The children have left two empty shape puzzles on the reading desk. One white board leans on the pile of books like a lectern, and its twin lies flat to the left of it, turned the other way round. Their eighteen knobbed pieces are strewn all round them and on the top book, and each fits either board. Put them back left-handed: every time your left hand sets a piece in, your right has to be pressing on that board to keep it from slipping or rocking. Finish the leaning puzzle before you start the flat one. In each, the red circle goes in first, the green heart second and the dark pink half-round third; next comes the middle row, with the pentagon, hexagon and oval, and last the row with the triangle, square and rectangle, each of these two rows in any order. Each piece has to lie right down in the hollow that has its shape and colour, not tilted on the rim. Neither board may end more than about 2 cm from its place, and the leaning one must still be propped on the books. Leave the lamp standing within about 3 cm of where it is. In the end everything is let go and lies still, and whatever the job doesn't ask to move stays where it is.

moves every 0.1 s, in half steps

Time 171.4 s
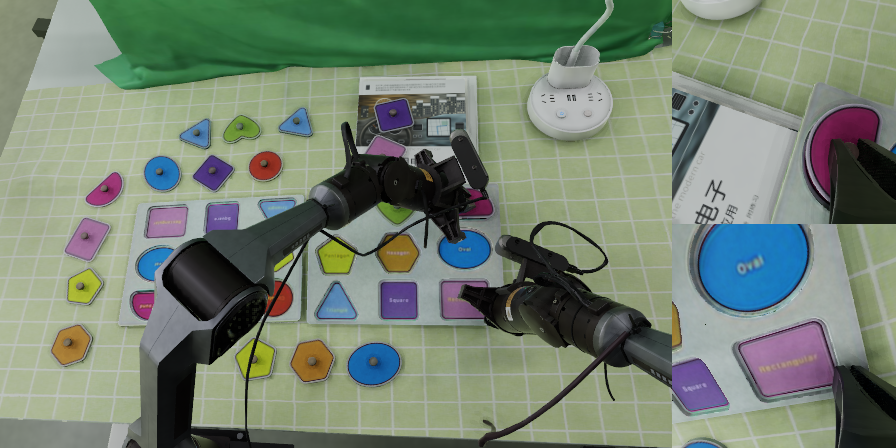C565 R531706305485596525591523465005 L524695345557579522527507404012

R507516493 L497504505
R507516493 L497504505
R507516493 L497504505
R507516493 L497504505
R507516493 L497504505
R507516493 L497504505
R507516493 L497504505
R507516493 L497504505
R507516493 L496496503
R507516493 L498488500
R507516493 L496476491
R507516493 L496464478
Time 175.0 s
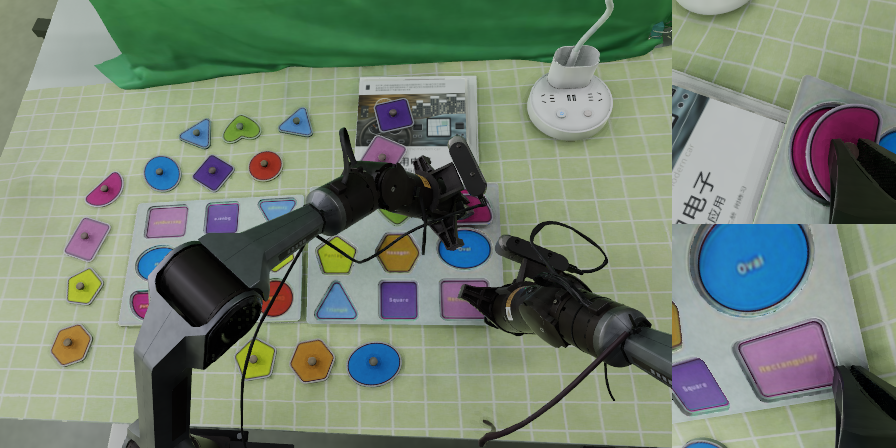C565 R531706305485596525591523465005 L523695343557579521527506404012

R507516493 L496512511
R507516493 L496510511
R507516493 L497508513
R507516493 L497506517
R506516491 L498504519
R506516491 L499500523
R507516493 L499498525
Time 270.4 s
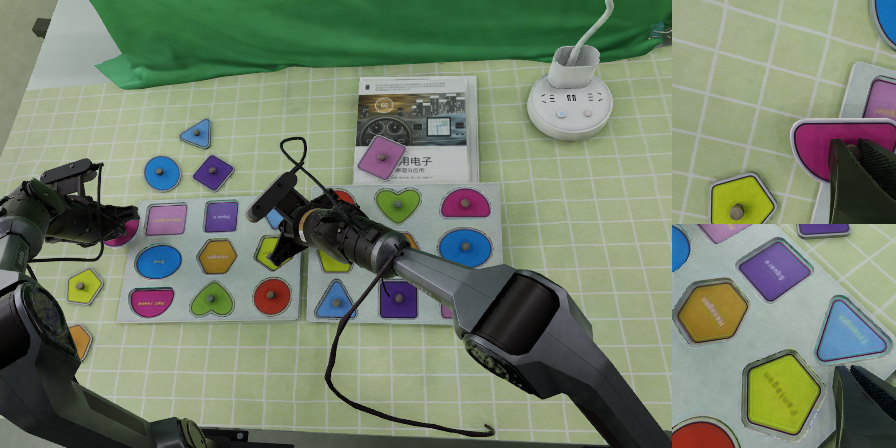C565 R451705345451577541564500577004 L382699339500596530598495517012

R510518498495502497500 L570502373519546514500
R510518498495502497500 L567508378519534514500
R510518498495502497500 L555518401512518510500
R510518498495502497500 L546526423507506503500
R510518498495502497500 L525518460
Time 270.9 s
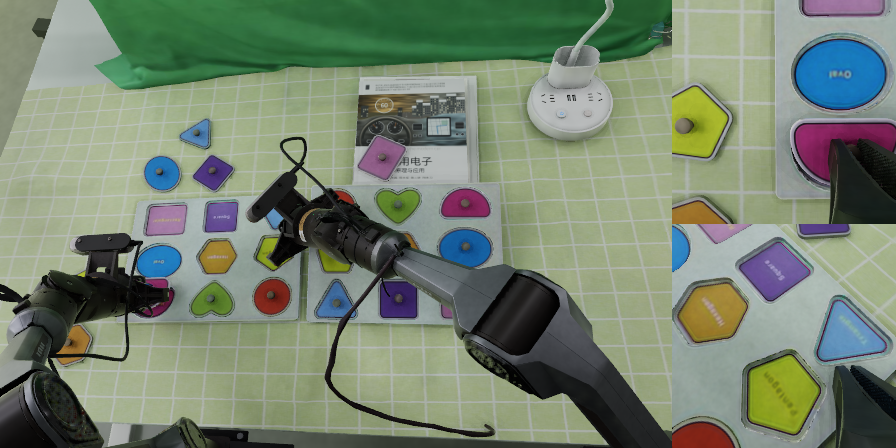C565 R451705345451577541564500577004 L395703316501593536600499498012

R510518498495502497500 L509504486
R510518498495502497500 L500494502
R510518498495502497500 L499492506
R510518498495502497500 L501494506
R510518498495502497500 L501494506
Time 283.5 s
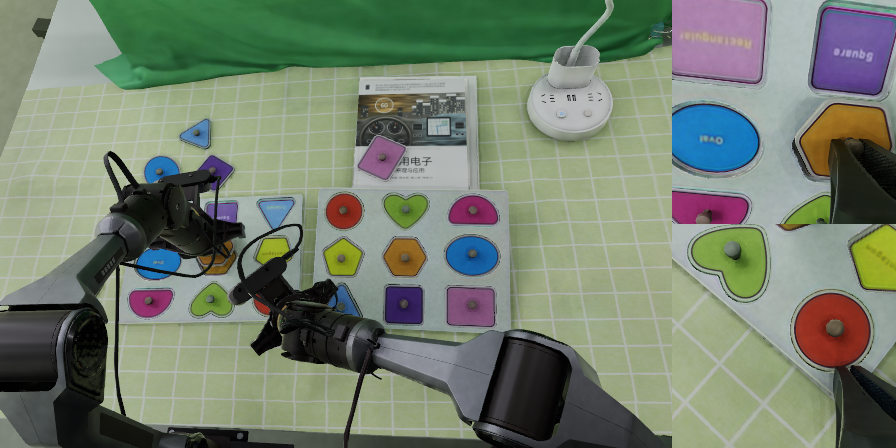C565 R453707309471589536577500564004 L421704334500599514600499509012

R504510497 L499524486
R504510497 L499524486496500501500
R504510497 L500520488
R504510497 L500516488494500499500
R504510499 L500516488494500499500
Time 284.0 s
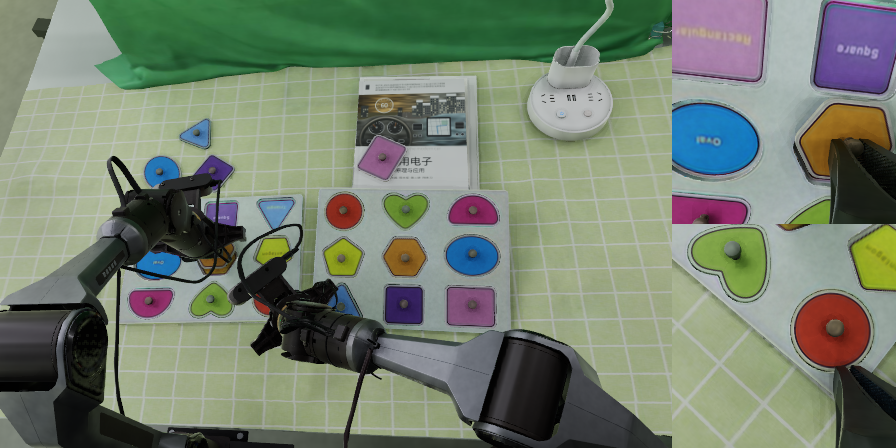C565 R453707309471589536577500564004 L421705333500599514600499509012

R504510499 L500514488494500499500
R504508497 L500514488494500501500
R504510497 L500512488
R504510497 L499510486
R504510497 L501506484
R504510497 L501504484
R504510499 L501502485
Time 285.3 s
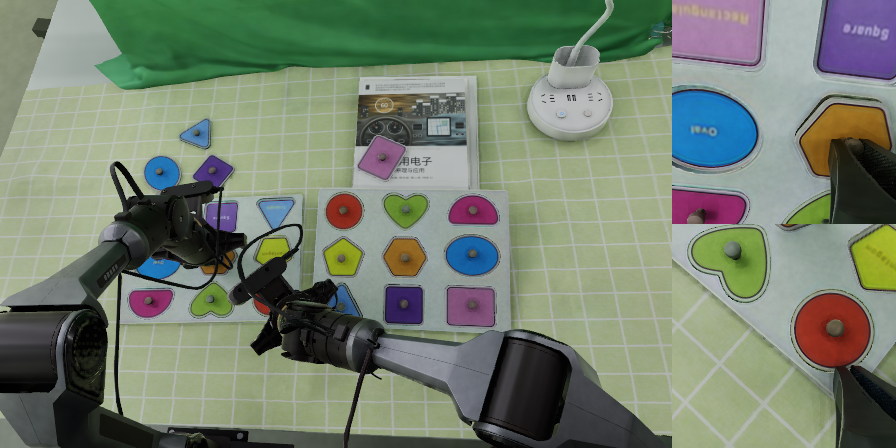C565 R453707309471589536577500564004 L421706331499599513600499509012

R504510497 L499500496
R504510497 L499500496
R504510497 L499500496
R506510499
R504510499 L500500498500500498520
R505510497 L500500498500500498520
R504510497 L500500500500500500513
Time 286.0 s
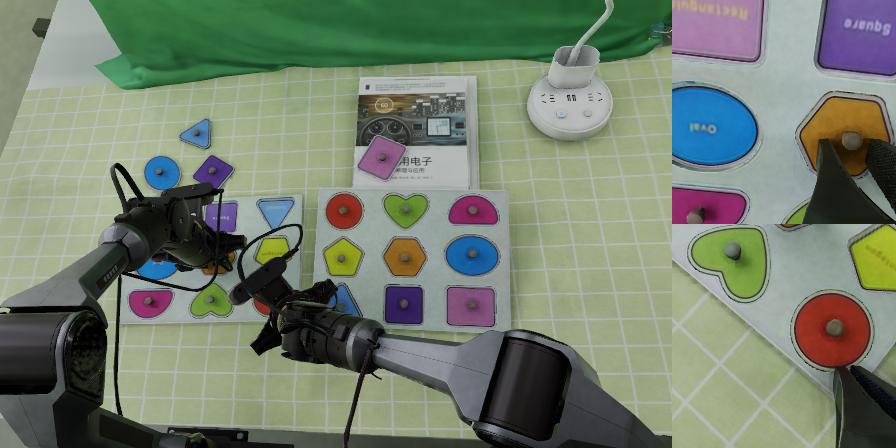C565 R452707309470589536577500564004 L421707330499599512600499509030

R504510497 L499498504
R505510497 L499498504
R505510497 L499498504
R504508499 L499498504
R504508499 L499486504
R506508499 L499474504
R504508497 L494456509500510498500
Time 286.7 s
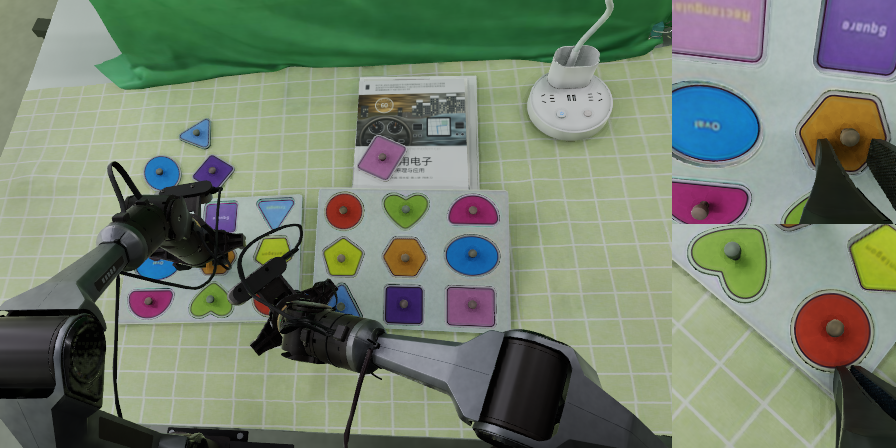C565 R452707309470589536577500564004 L421704330499599512600500509031

R504508497 L489444515495518497500
R504510497 L466450554499522496500
R504508497 L447460588504522497500
R505510497 L429480614507520496500
R506510499 L423496622507520496500
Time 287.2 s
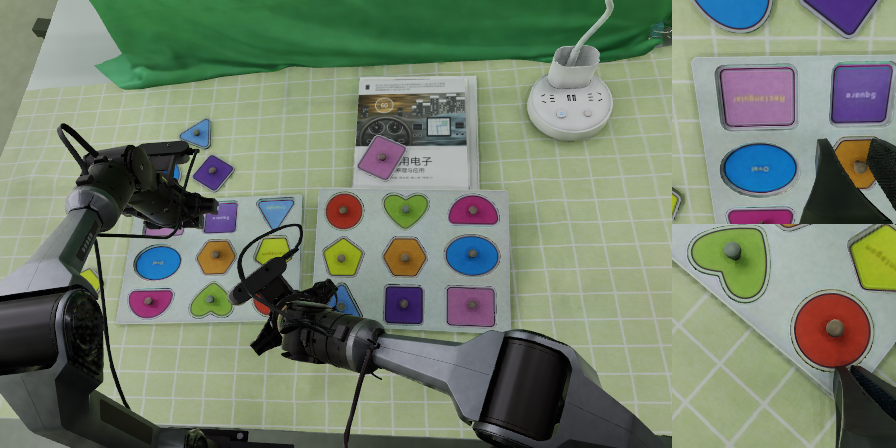C565 R452707309470589536577500564004 L411695346502599514600499495031

R506508499 L421506622510522498500
R505510497 L419512625512522498500
R504510497 L421518624516516501500
R504508497 L421524624519508502500
R504508497 L444534585513502502500
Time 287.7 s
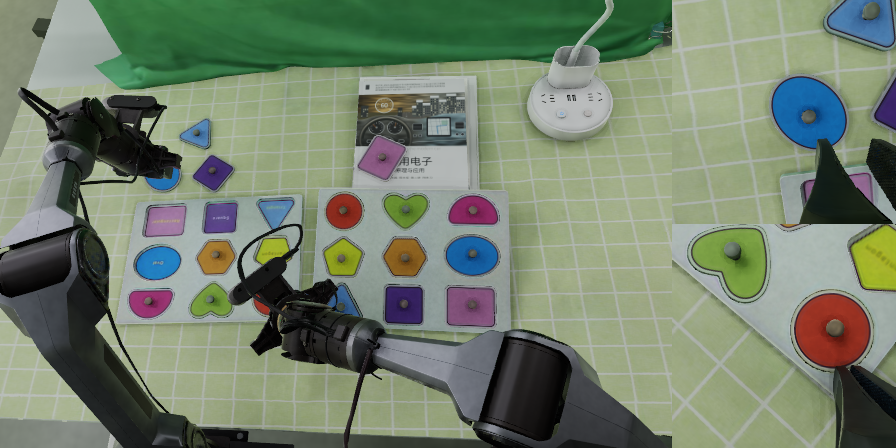C565 R452707309470589536577500564004 L394698371503597524599501484031

R504508497 L465544550506498501500
R506508499 L486534521
R506508499 L495518515
R504508499 L498504513
R504510497 L498500511
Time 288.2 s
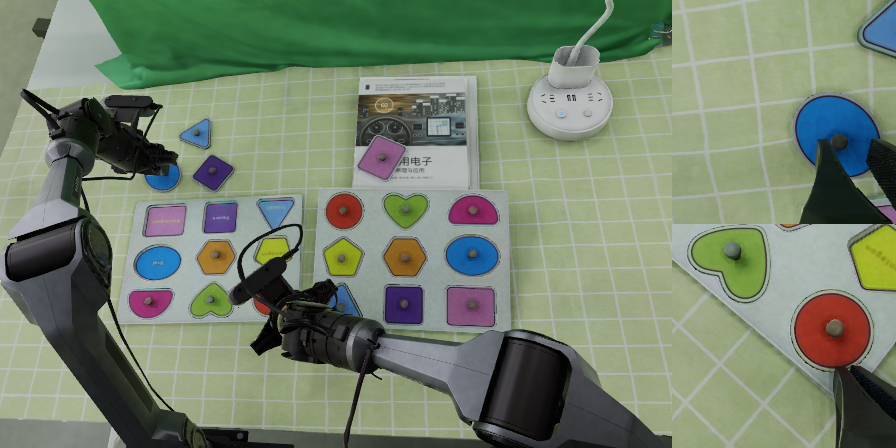C565 R452707309470589536577500564004 L391703374503597524599501485031

R504508497 L498502511
R504508497 L498502511
R504508499 L500502508
R506508499 L501502504
R506510499
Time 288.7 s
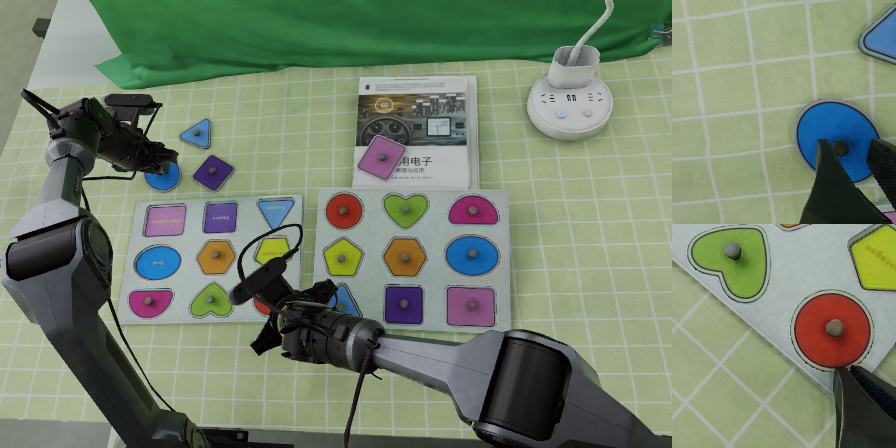C565 R452707309470589536577500564004 L391703375503597525599501486031

R504508497
R504508497
R504508497
R504510497 L501518494498500500495
R505510497 L502534489498500498495
R504508497 L502538489498500498493
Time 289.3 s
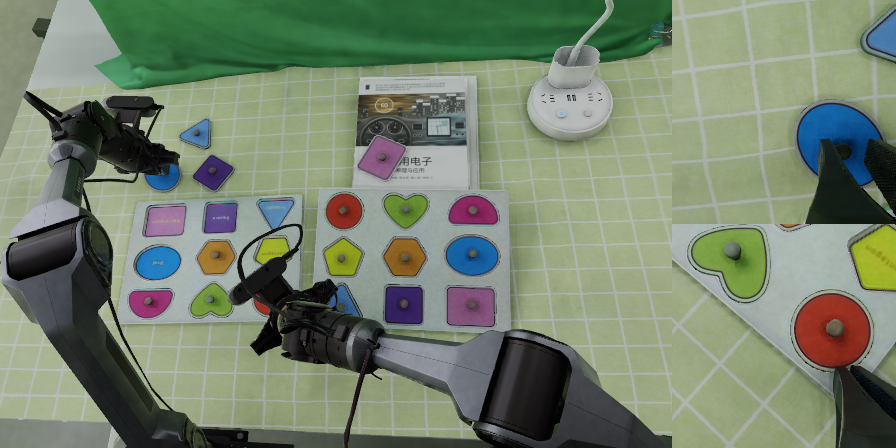C565 R452707309470589536577500564004 L391704375503597526599501486028

R506508499 L502534491496500499493
R506510499 L501518494498500500493
R504508499 L499510494498500500493
R504508497 L499508494498500500493
R504508497 L500510492496500501493
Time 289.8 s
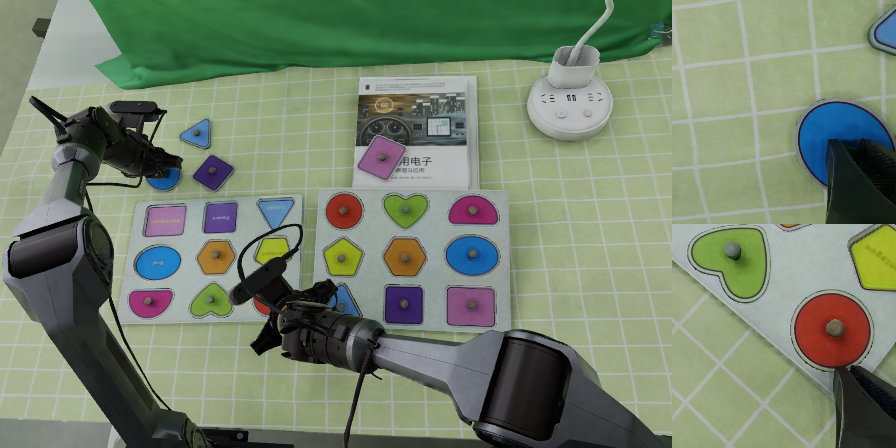C565 R452707309470589536577500564004 L391707375503597526599501486015

R504508497 L502510491496500499494
R505508497 L502510491496500499495
R504508499 L499496494498500500495
R506510499 L498482500500500500495
R505510497 L500468500500500500495
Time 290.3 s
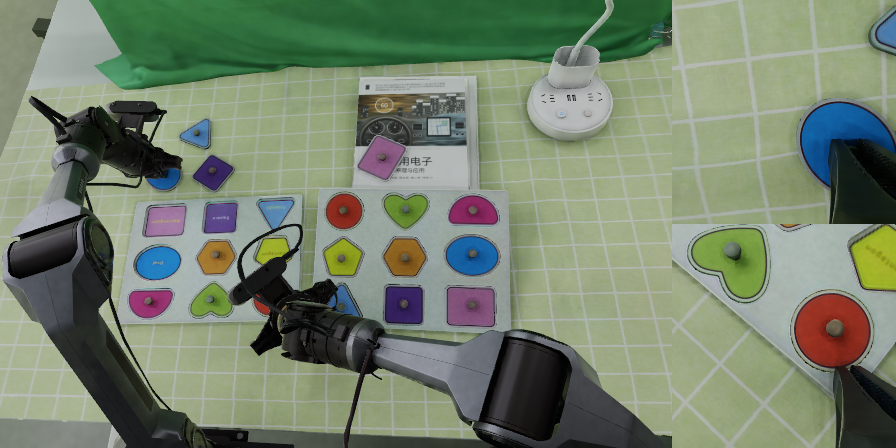C565 R452707309470589536577500564004 L391707375503597526599501486012

R504508497 L500454500500500500506
R504510497 L489440494504474501500
R504510497 L479430488509446504500
R505508497 L484440452513420502500
R504508499 L494456422516410501500
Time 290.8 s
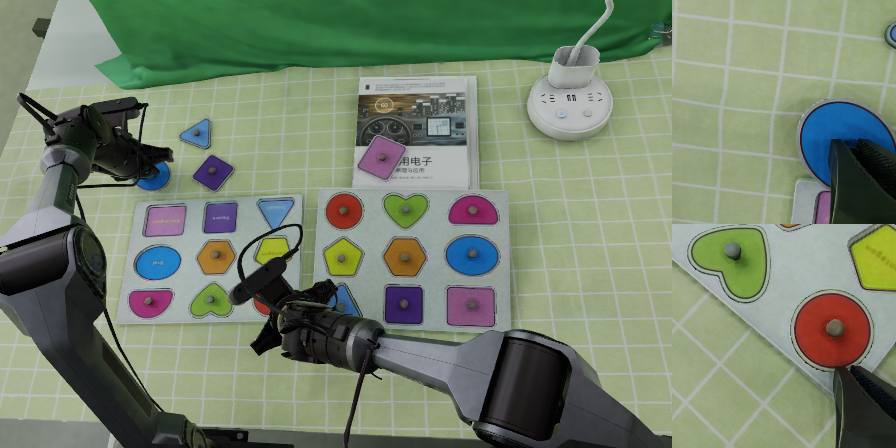C565 R452707309470589536577500564004 L389700368495596526599501515012

R504508499 L509474392520408496500
R504508497 L516482378523410493500
R504508497 L519492372525426493500
R504508497 L521500371523440493500
R506508499 L519514394514464497500
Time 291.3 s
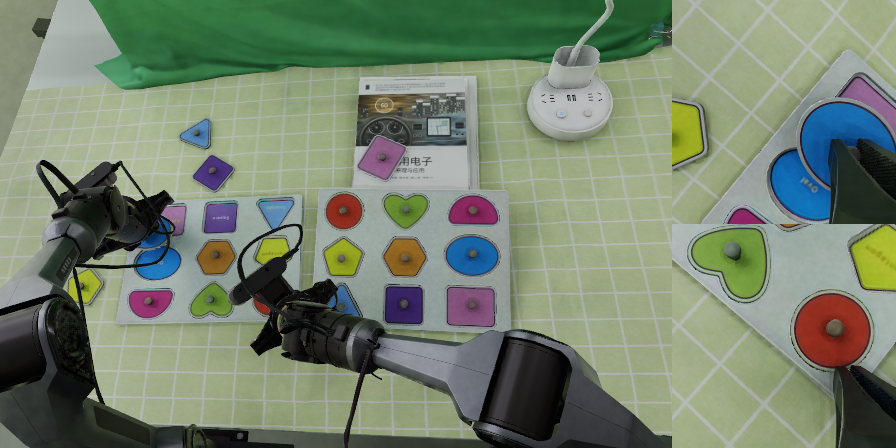C565 R452707309470589536577500564004 L392701339484594529576494564012

R505508497 L516524419506482499500
R504510497 L509514462504494499500
R504510497 L504498491
R506508499 L500488508507502503500
R506508499 L498486511507502503500
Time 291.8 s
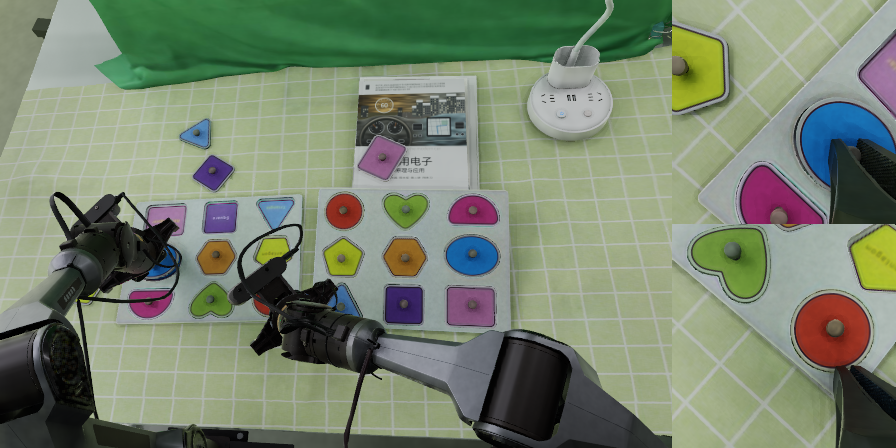C565 R452707309470589536577500564004 L394704331483595528572493569012

R505510497 L498488509
R504510497 L497488507
R504508497 L499490506
R504508499 L499494504
R506510499
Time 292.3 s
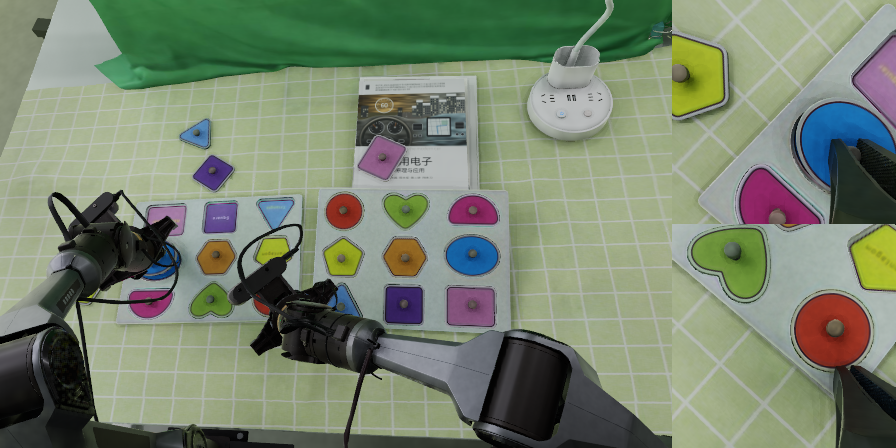C565 R452707309470589536577500564004 L394703332482594530573492568012

R505510497
R504508497
R504508497 L502508502
R505508497 L504516501
R505508497 L506522499
R506510499 L507528496498498498500
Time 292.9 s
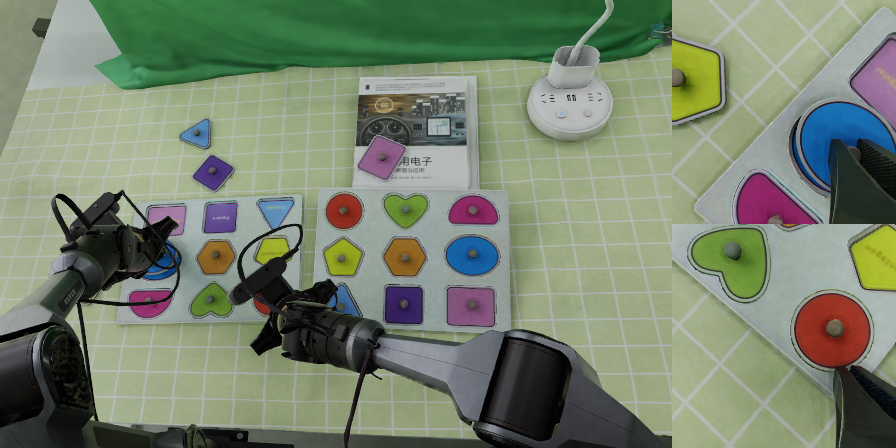C565 R452707309470589536577500564004 L394704332482593531573492567012

R504508499 L505524497
R504508497 L505518497
R504508497 L504512497
R505510497 L503510495
R506508499 L503510495
R506510499 L503508493
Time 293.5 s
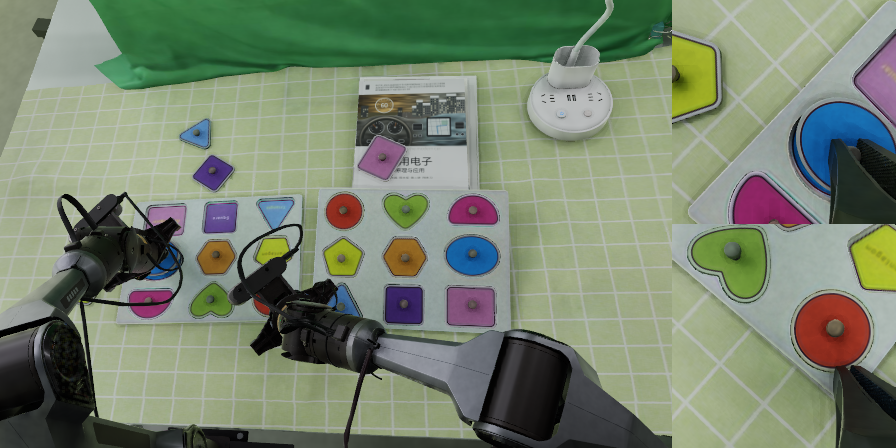C565 R452707309470589536577500564004 L394705332482593531573492568012

R504510497 L503506493
R504508497 L502504489
R504508497 L502502487
R505510497 L501502485
R505510497 L500500488
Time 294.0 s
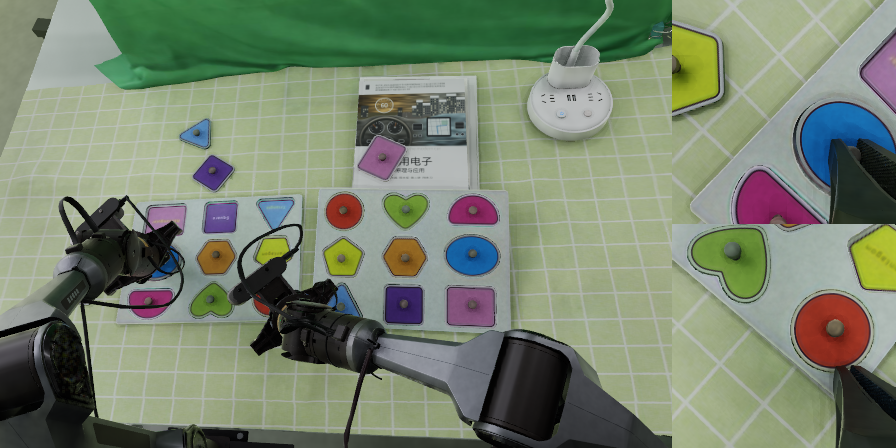C565 R452707309470589536577500564004 L395706331482594530573492568012

R504508499 L498500490
R506510499 L498500492
R505508497 L498500492
R504508497 L498500492
R504510497 L498500492
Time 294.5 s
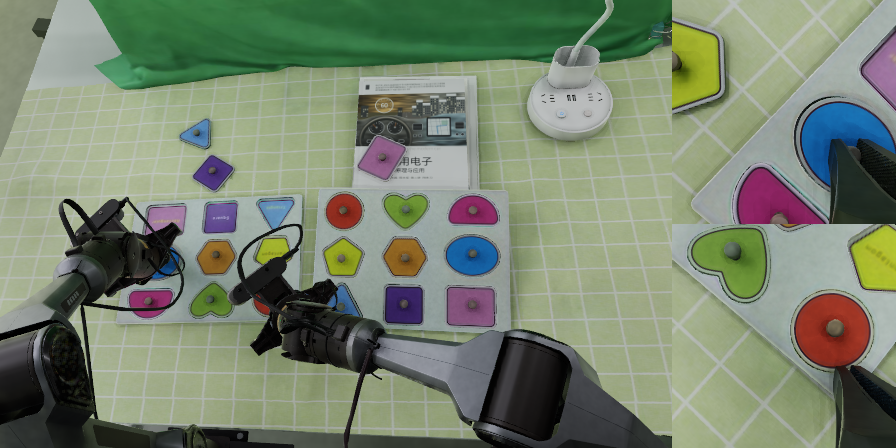C565 R452707309470589536577500564004 L395706331482594530573492568012

R506508499 L499500494
R505508497 L499500496
R504510497
R504510497
R506508499
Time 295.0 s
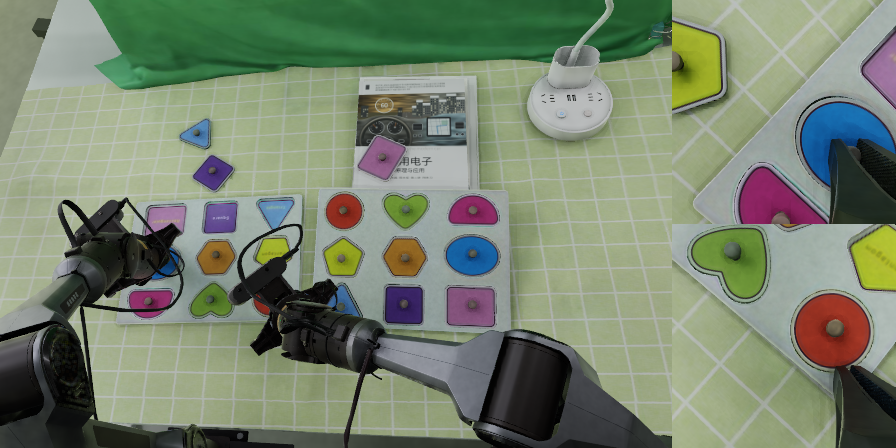C565 R452707309470589536577500564004 L395706330482594531573492568012

R504508499 L500500498498498500520
R504508497 L500500498498498500520
R504508497 L500500498500500500513
R504508497
R506508499 L501498504
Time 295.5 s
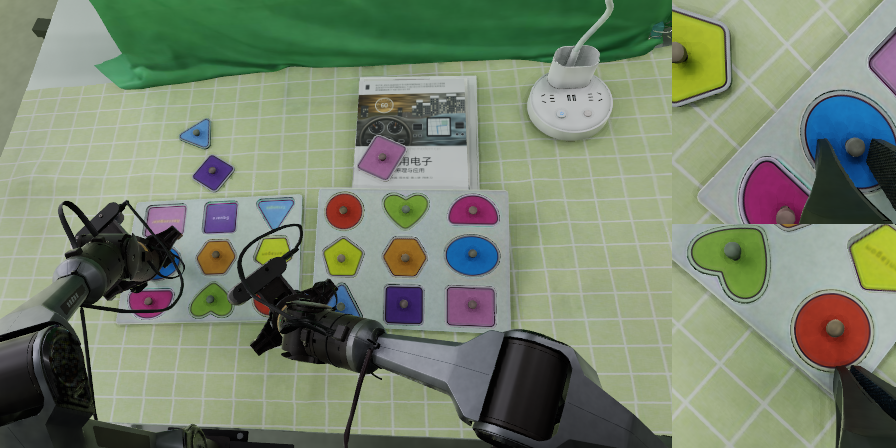C565 R452707309470589536577500564004 L395706329482594529573493568031

R506508499 L499496506
R504510497 L499496506
R504508497 L499484506
R505508497 L499474506
R504508497 L499454494500478490500
R504508497 L498442482498454478500
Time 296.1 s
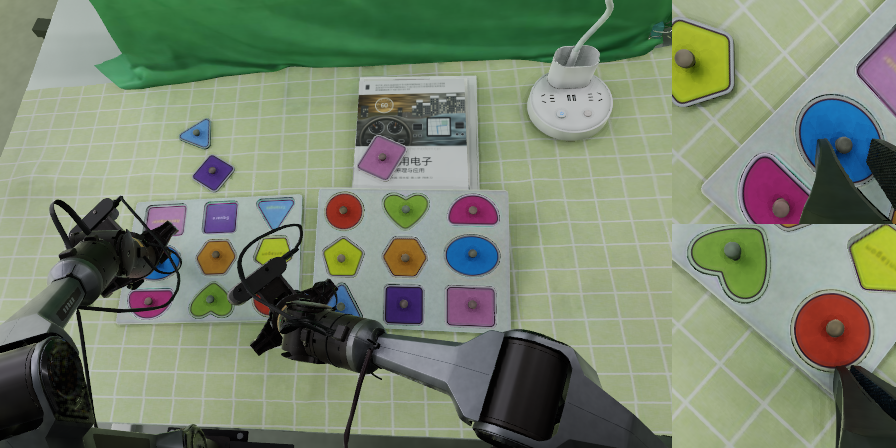C565 R452707309470589536577500564004 L395702329483594530569490571031

R506510499 L482446479498426468500
R506508499 L465458480498406462500
R504508499 L452474485498396460500
R504510497 L446484486496394458500
R504508497 L444498485491394455500
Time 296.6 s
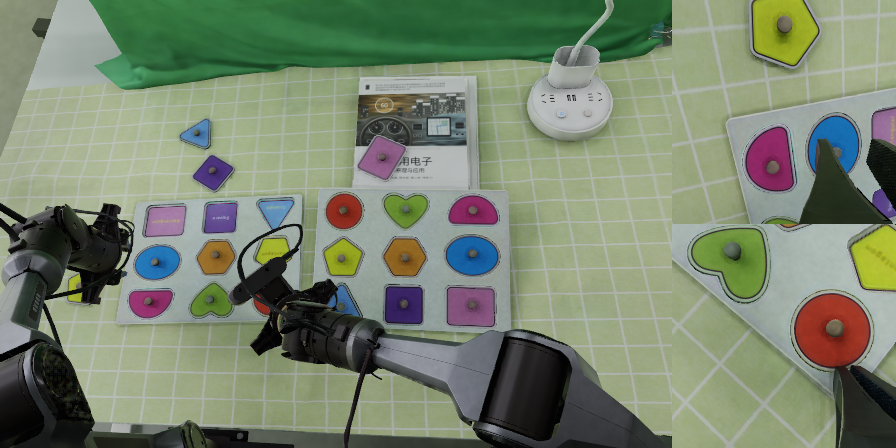C565 R452707309470589536577500564004 L386694326490597520508480598031

R504508497 L443508483488394453500
R504508497 L442514485488396453500
R505508497 L442516485488396453500
R506510499 L429524490492406459500
R506510499 L419530492495416464500
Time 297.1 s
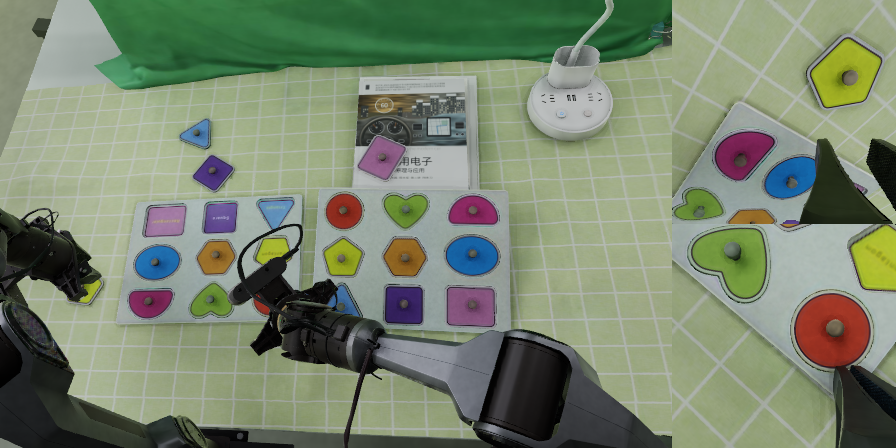C565 R452707309470589536577500564004 L371696324506599515438492578031

R505508497 L434544489495444476500
R504508497 L456552484495468485500
R504510497 L482540489494486491500
R504508497 L493522497497494495500
R505508497 L496508503
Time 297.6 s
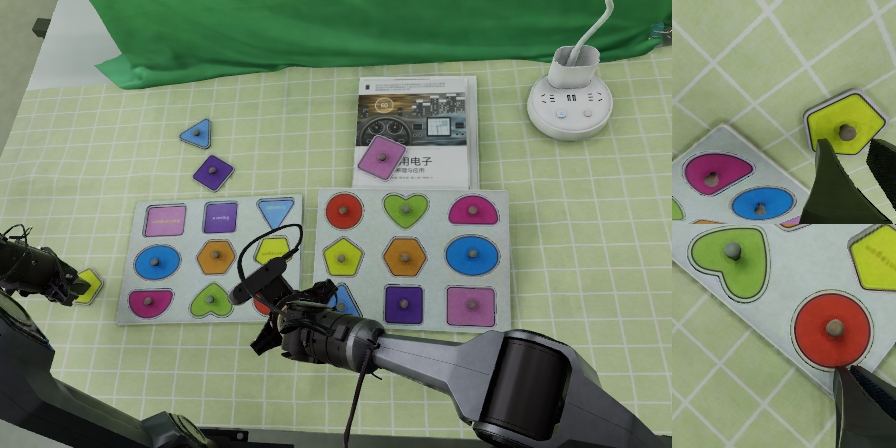C565 R452707309470589536577500564004 L364703321512598513424501565031

R505508497 L496504503
R506510499 L498504502
R504510499 L498506502
R505510497 L498504502
R504508497
R504508497
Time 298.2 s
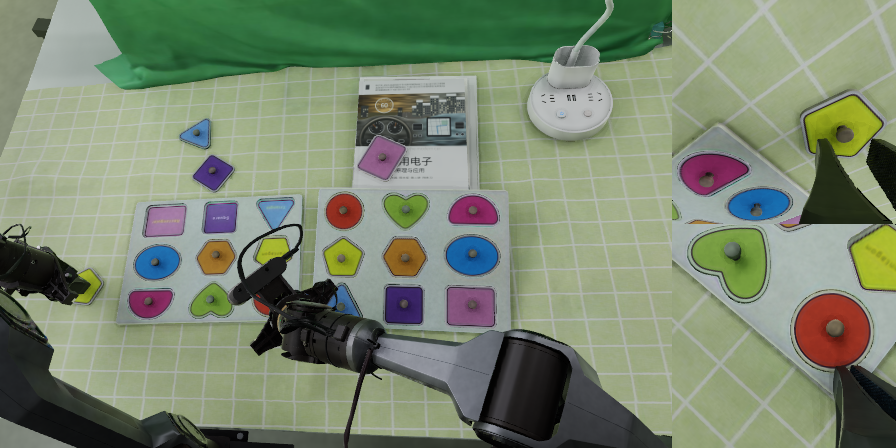C565 R452707309470589536577500564004 L364704322512598513423501564031

R505510497
R506508499
R506508499 L505514493500500498495
R504508497 L510528488498500498495
R504510497 L510532488498500498493
R504508497 L508530490498502498493
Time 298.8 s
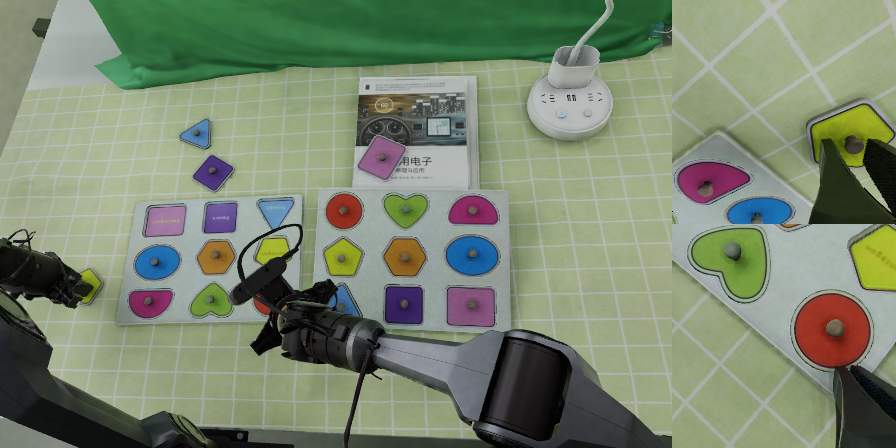C565 R452707309470589536577500564004 L364707321513598513422502563024

R506508499 L507520494498502498493
R506508499 L505512495500502498493
R504508497 L507508494498502498493
R504508497 L509508492498504498493
R504510497 L509508492498504498494
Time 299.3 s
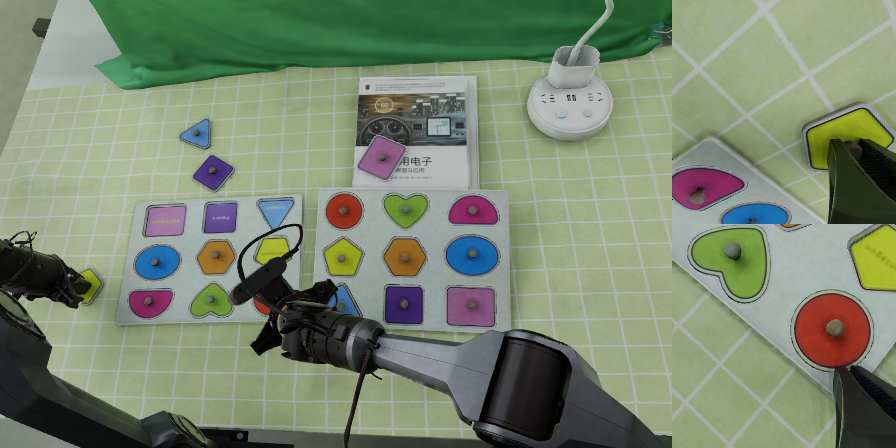C565 R452707309470589536577500564004 L363707321512598514422501562013

R504508497 L509508492498504498495
R505508497 L505498495498504498495
R506510499 L502486500500502500495
R506510499 L500472500500502500506
R504510497 L502456500
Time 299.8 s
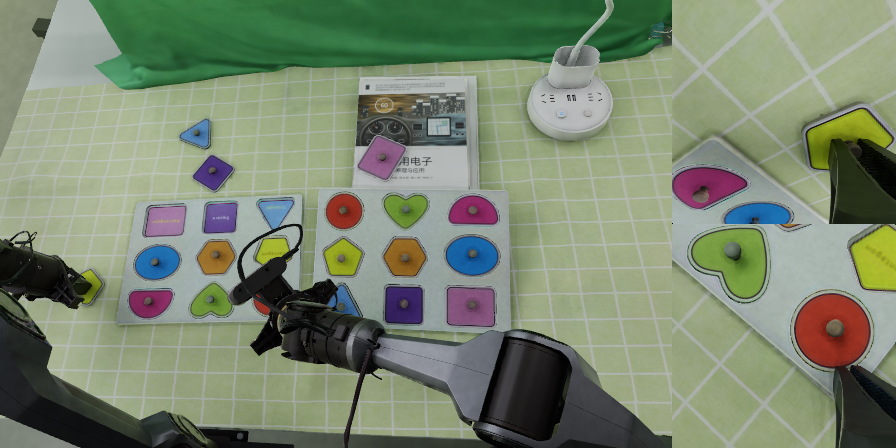C565 R452707309470589536577500564004 L364707321513598513422502563012

R504508497 L513442502498516502500
R504508497 L521432504499530506500
R505508497 L562438512502558512500
R505508497 L600448522505578513500
R506510499 L634464528505594513500
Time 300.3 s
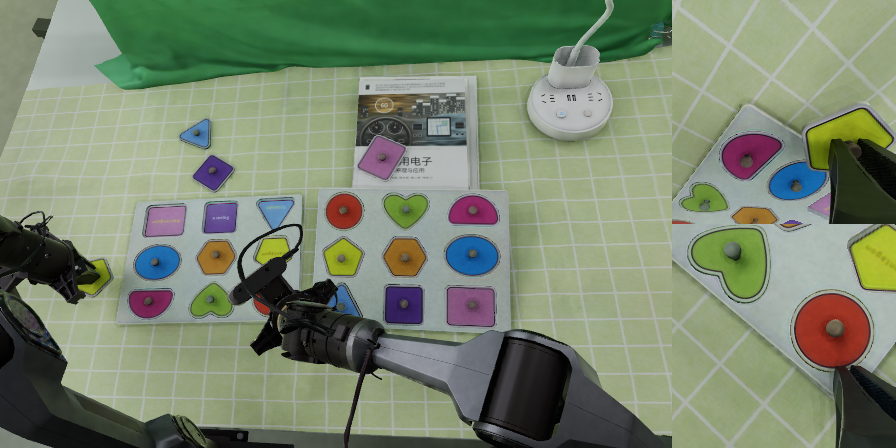C565 R452707309470589536577500564004 L372698323513599510440499580012

R504508499 L648476525504598511500
R504508499 L654486524504600509500
R504510497 L650488525506602509500
R504508497 L650492527508602509500
R504508497 L649494529510602508500
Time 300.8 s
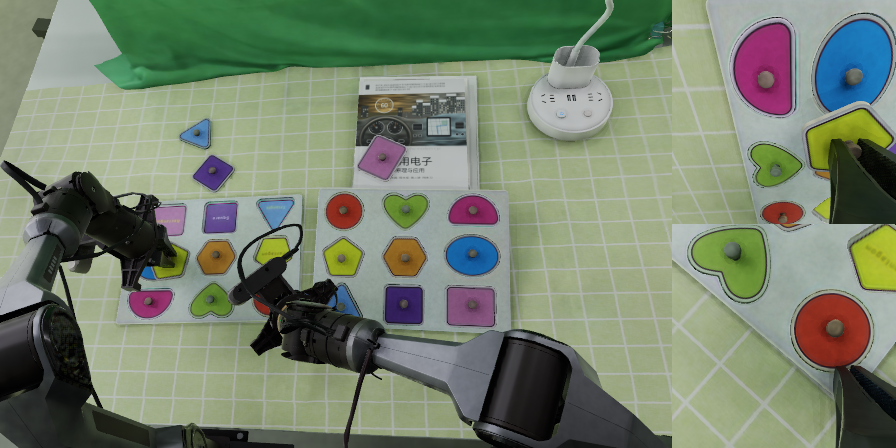C565 R452707309470589536577500564004 L408697328514599501514497599012

R505510497 L651498529510600508500
R504508497 L651500531511598506500
R504508497 L646510536513584505500
R506510499 L642512545515572503500
R506510499 L605520534513550502500
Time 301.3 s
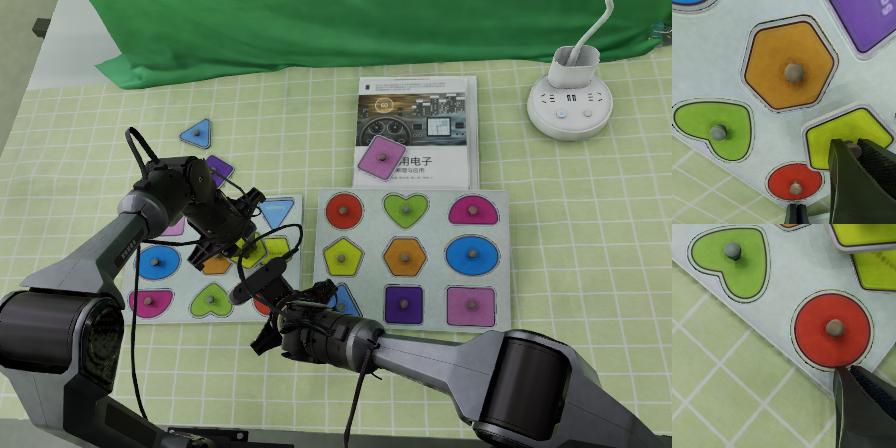C565 R452707309470589536577500564004 L439700332512599498568494573012

R504510497 L571526518506532501500
R504508497 L535516511504516501500
R504508497 L517502511504508501500
R506510499 L507494513506504501500
R505508497 L505490513506502501500
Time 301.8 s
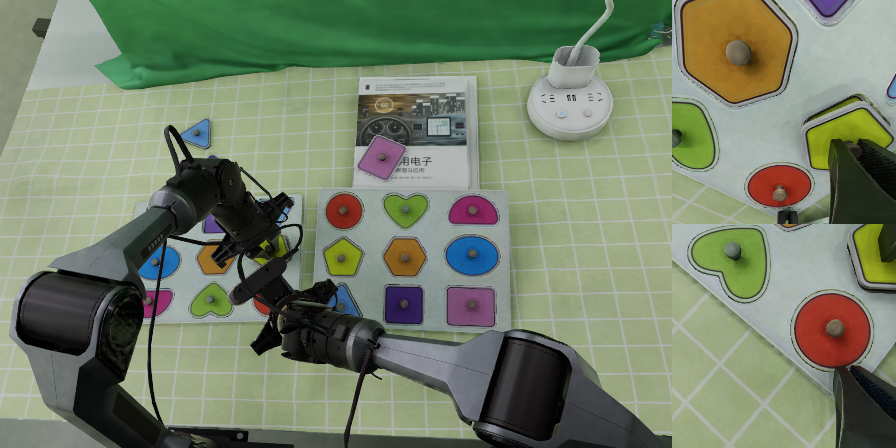C565 R452707309470589536577500564004 L445704332511599496574494567012

R504508497 L505490513506502501500
R504510497 L505490513506502501500
R506508499 L504492511506502499500
R506508499 L502494508
R504508499 L501496506
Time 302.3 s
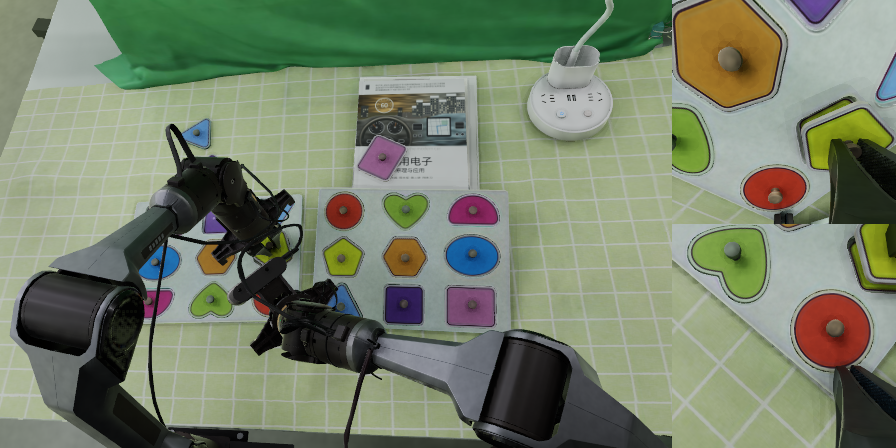C565 R452707309470589536577500564004 L445703334511599498575493566012

R504508497 L500496502
R504508497 L500496502
R504510497
R505508497
R505508497
R504510499
R506508499
R506508499
R504510497
R504508497 L498508498
R504508497 L498516498498498500500
R504510497 L497520496
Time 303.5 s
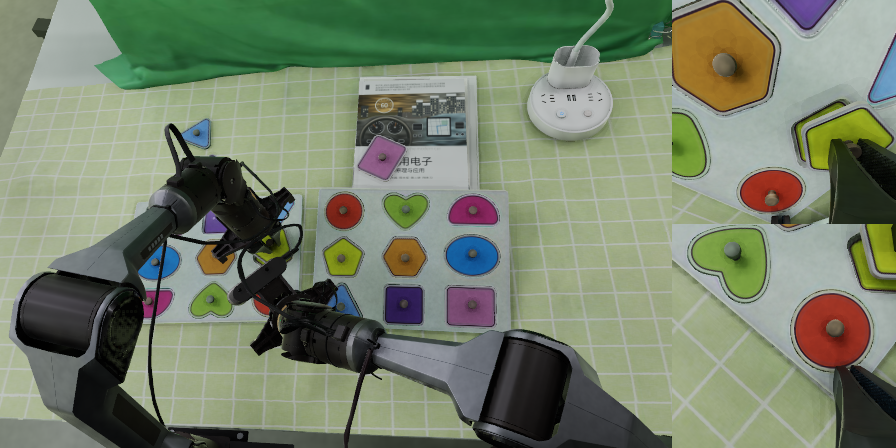C565 R452707309470589536577500564004 L445703335512599501575491565012

R505508497 L496524493
R505508497 L496524491494496501500
R506508499 L496520489494498501500
R506510499 L496516489494498501500
R504508499 L496514489494498501500
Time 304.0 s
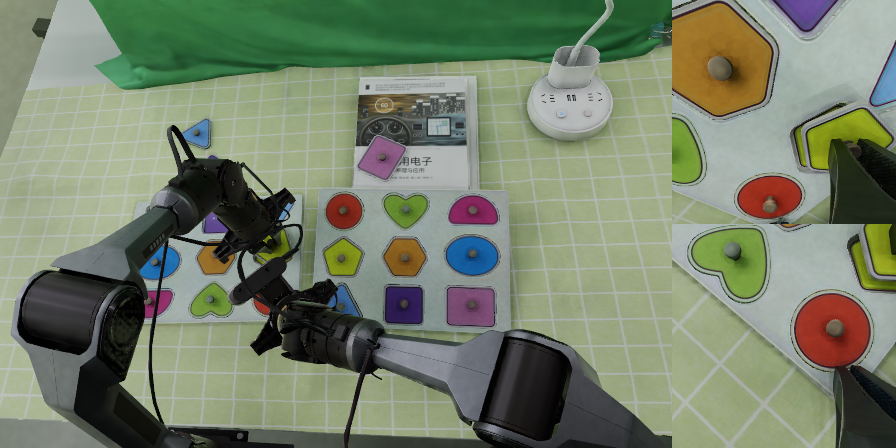C565 R452707309470589536577500564004 L445704335512599501575491565012

R504508497 L498512490494498501500
R504508497 L498512490
R504510497 L499510486
R505510497 L498508482
R506508499 L498508480
R506508499 L499506484
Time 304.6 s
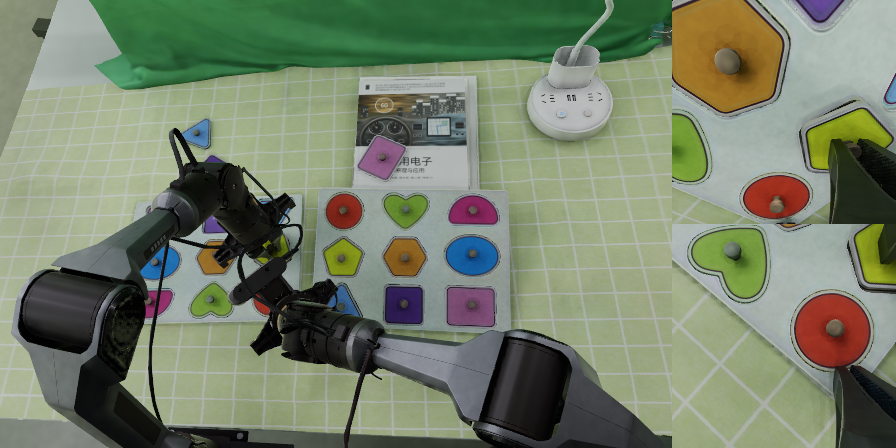C565 R452707309470589536577500564004 L445705333511599499575492565012

R505510497 L500502490
R504508497 L500502492
R504508497 L500502492
R504508497 L500502492
R504510497 L500502492
R505510497 L500502492
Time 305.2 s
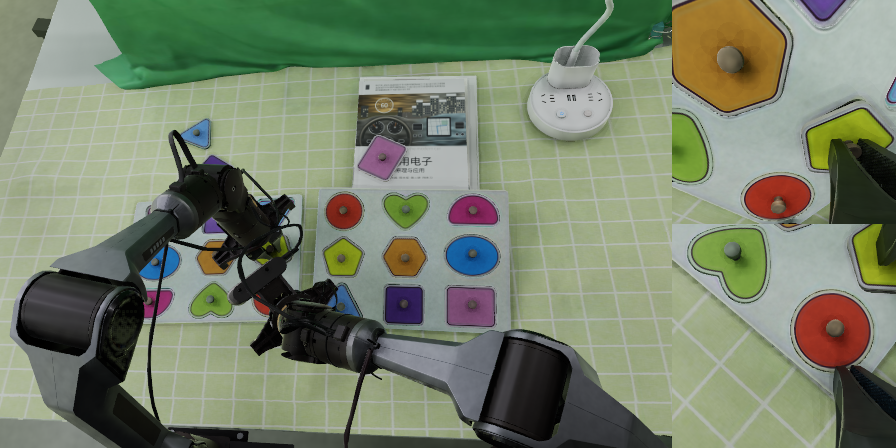C565 R452707309470589536577500564004 L445705333511599500575492566012

R506508499 L500502492
R506508499 L501502494
R505510497 L501502494
R504510497 L501500496
R504508497 L501494496
R505508497 L501486496
R505510497 L500476498
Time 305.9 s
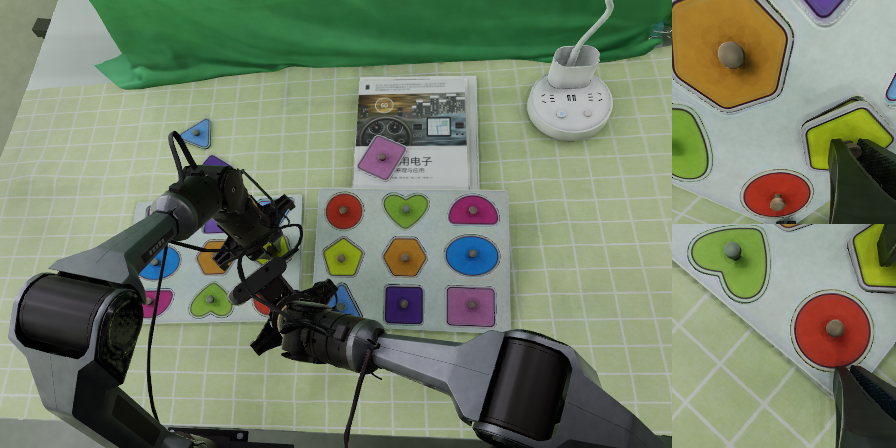C565 R452707309470589536577500564004 L445705332511599500575492566012

R506508499 L500468498
R506508499 L500462502
R506508499 L500456508
R505510497 L487450507502490498500
R504508497 L474446501498478498500
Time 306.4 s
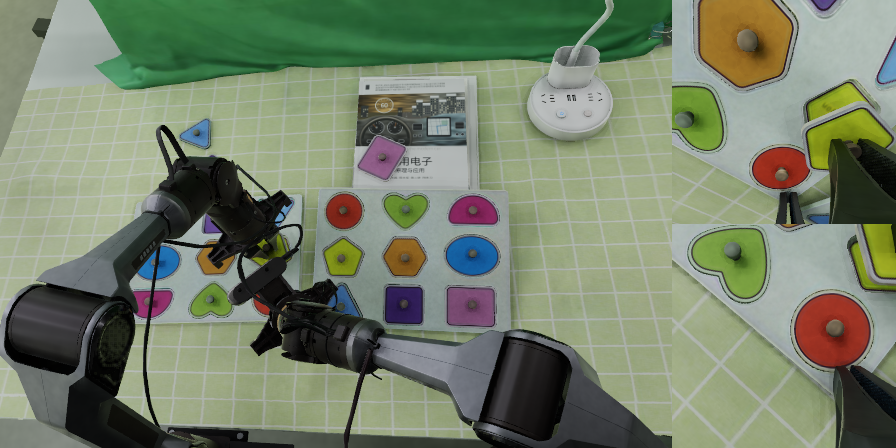C565 R452707309470589536577500564004 L444698331511599498573493568012

R504508497 L431454502497456496500
R505508497 L393466503497436495500
R505508497 L364482501495422495500
R505508497 L352496493493418495500
R505508497 L349504490491416494500
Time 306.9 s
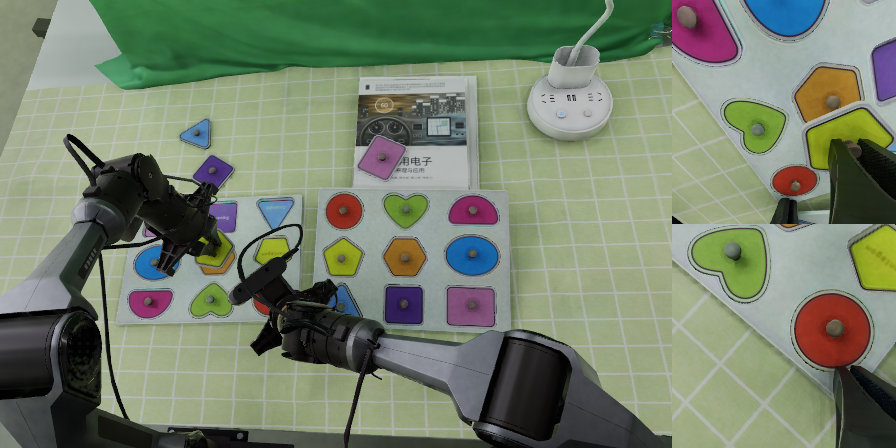C565 R452707309470589536577500564004 L421694330514599500535495594012

R506510499 L349508490493416493500
R506510499 L349512490493418493500
R505508497 L349516490493422493500
R504508497 L346520495495426495500
R505508497 L344522495497428495500
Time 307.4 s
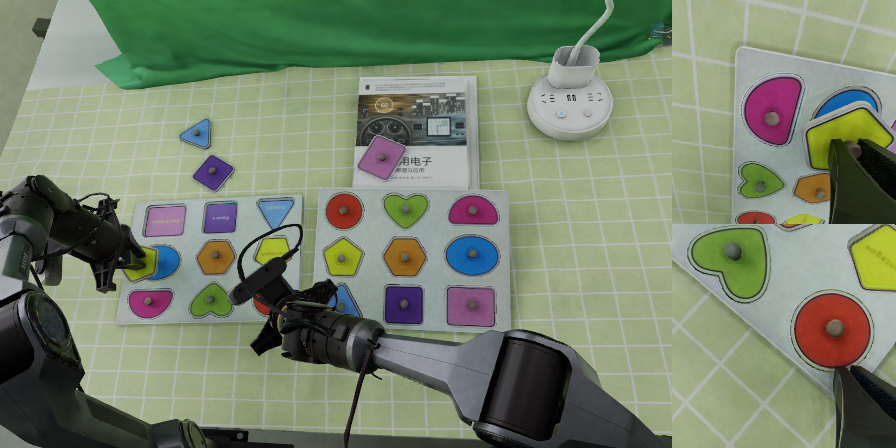C565 R452707309470589536577500564004 L389697327516599504479500598012

R505508497 L349528498502438498500
R505510497 L351532502504448501500
R504508497 L392536500504464501500
R506508499 L426538499502476502500
R506508499 L460532502502488502500
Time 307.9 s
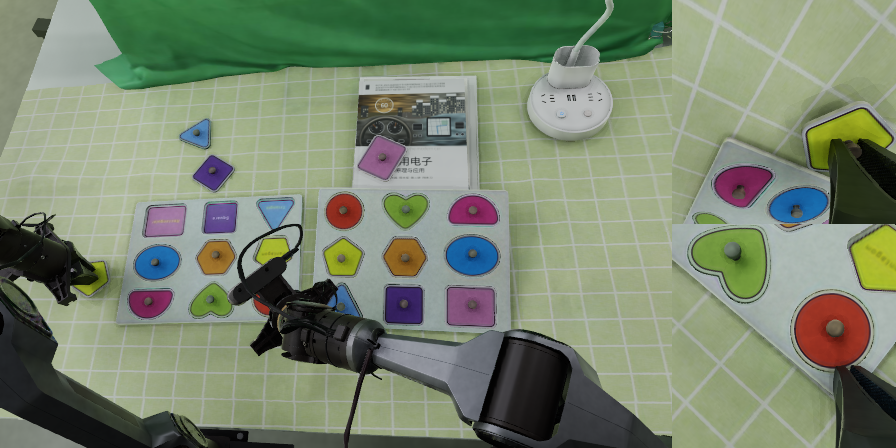C565 R452707309470589536577500564004 L368705324516598507452502588012

R506510499 L477526507502494502500
R505510497 L483514508
R504508497 L485508507
R505508497 L487504505
R505510497 L489504504
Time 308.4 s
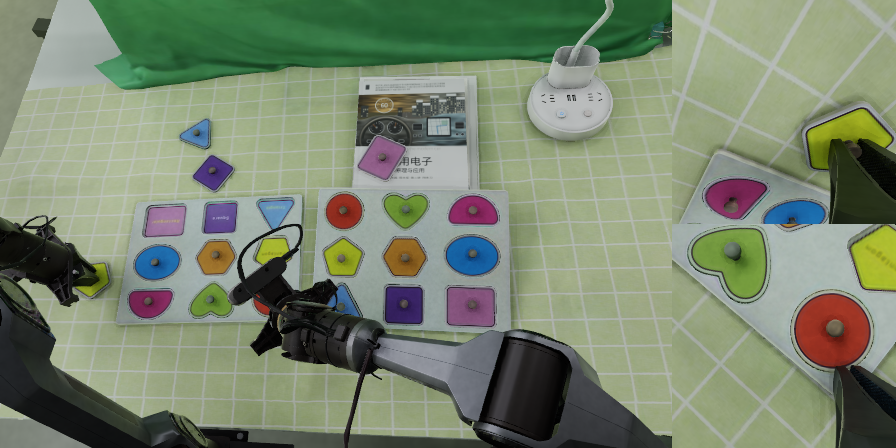C565 R452707309470589536577500564004 L367707325516598507451502587012

R505510497 L489502504
R506508499 L489502504
R506508499 L491502504
R505508497 L491500504
R504510497 L495498503
R504510497 L496500503
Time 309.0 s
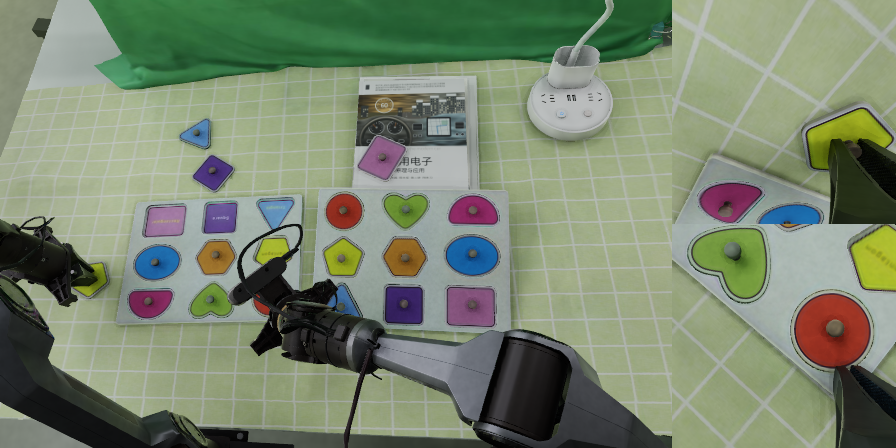C565 R452707309470589536577500564004 L366707325516598508450501586012

R505508497
R505508497
R506510499
R506510499
R505508497 L500500500500500500520
R504508497 L500498500500500500520
R504510497 L500498500500500500513
